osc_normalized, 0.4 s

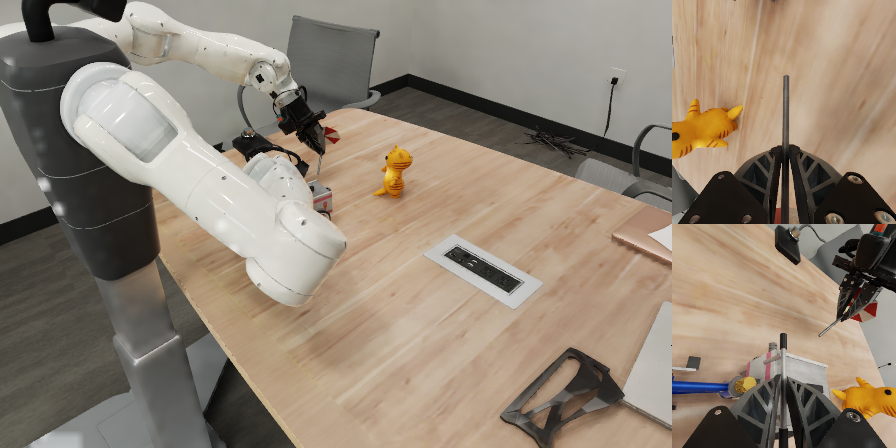R 382 -54 114, 60 53 -59, 75 -14 65, 5. L 597 84 102, 26 -46 -85, -26 81 -52, 6. Camera -241 -856 752, 56 59 -58, 72 -69 0

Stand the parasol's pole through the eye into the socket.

[0.000, 0.000, 0.000, 0.000, 0.000, 0.000, 1.00, -0.003, 0.004, -0.002, 0.297, -0.526, -0.996, 1.00]
